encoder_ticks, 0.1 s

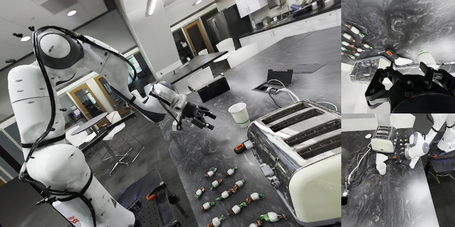R joints 40 22 -18 -129 -71 150 126, 563 144 125, 48 -41 -78, 65 76 -1, 88. Camera 309 -533 512, 13 94 -31, 84 -27 -47
2499,2302,1846,582,1242,3751,3487,88

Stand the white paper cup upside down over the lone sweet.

2567,2400,1840,698,1196,3639,3582,88
